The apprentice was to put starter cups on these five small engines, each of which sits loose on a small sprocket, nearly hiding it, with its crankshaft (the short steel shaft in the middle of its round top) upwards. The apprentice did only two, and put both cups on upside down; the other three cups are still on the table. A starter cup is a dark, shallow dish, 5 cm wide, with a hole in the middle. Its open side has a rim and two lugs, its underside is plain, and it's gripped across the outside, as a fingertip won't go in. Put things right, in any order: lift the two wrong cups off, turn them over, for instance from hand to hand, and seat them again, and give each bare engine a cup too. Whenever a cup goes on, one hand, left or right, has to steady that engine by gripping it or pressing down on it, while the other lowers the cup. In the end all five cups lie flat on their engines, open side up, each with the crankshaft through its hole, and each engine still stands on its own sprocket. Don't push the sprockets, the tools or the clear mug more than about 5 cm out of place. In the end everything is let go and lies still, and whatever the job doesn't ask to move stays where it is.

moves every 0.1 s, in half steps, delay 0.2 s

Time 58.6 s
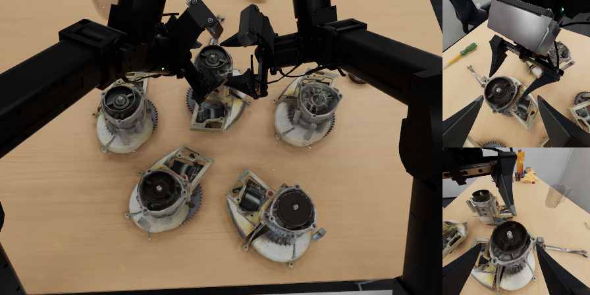C565 R504643366409539510513504599087 L501636353569559542552500414086

R634458502502512499500 L625492449516484475500
R636476503500518497500 L618484456518484474500
R638480504499520496500 L612488461517486476500
R639486509501524494500 L587506478512488483500
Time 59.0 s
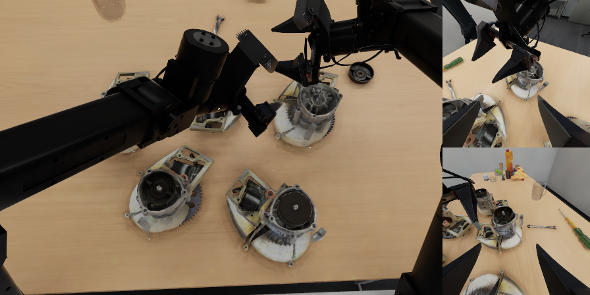C565 R528639368412544520525506597087 L523636343573547550556501417086

R638494511500528490500 L566514494509488485500
R638496514501532489500 L539514511507490489500
R639498516500534487500 L521508517505494491500
R636510521496540485500 L508496514504496495500
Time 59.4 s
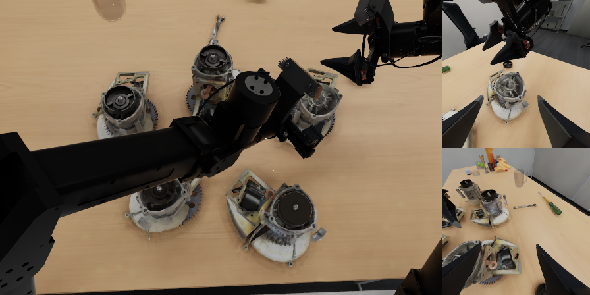C565 R555639369422552535544507589087 L537641338574539555560500420086

R628520524496546482500 L505492509
R585554528498542484500 L502490506
R543582530500536487500 L499494506
R509580528502522493500 L499496506
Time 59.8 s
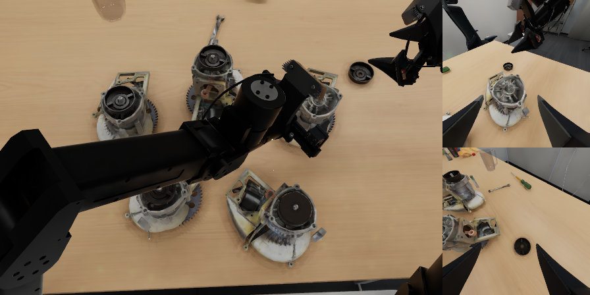C565 R580650372444565552571505570087 L538641340574537556560500420086

R499564528508512497500 L499496506
R496540524508504501500 L499496506
R495524519508502501500 L501494504
R495504514508500501500 L501494504
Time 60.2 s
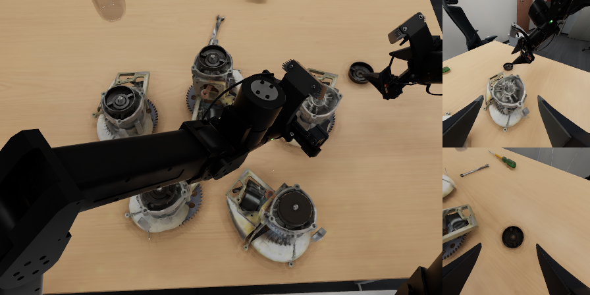C565 R581663374452568555577503563087 L538641340574537556561500420086

R494494512510498503500 L500496503
R496492511508496504500 L500498503
R496490511508496504500 L500498503
R495490509507496502500 L498498504
